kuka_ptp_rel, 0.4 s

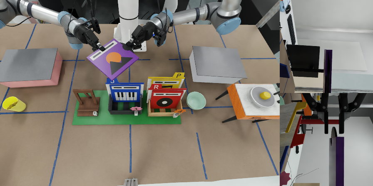R joints 12 -77 105 11 53 -81, 397 -122 320, 72 70 0, 0 0 100, 10. L joints -8 -119 -96 -187 -50 -96, 373 3 319, 71 -71 1, 1 2 100, 24. Camera 853 14 801, -42 6 -91, 5 100 4

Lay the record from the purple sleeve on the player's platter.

R: GRIP(0.0)
L: PTP_REL {A1 0.31, A2 0.37, A3 -0.42, A4 0.00, A5 0.27, A6 0.27}
L: GRIP(0.0)
